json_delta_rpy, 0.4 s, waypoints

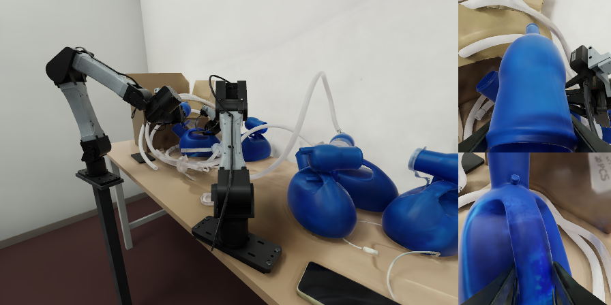R 445 145 124, 1 84 -54, 94 17 29, 31. L 282 155 217, 91 38 -16, 40 -90 17, 53. Camera -312 -514 333, 78 54 -30, 57 -82 0

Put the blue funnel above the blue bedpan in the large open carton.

{"right": {"position": {"x": -0.4, "y": -2.1, "z": -2.8}, "rotation": {"roll": -1.1, "pitch": 1.2, "yaw": -1.1}, "grip": 0.00}, "left": {"position": {"x": -1.6, "y": 2.2, "z": -5.2}, "rotation": {"roll": 1.8, "pitch": 0.8, "yaw": 0.0}, "grip": 0.13}}
